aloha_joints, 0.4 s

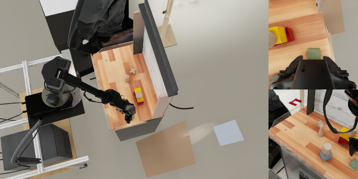R joints -27 14 30 8 37 -23, 275 -149 47, 17 -4 -98, -21 -98 1, 42. Camera 237 -371 1095, 8 29 -95, 96 -27 0
[-0.477, 0.248, 0.528, 0.133, 0.642, -0.398, 0.74]

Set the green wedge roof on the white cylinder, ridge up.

[-0.485, 0.253, 0.530, 0.133, 0.636, -0.406, 0.76]
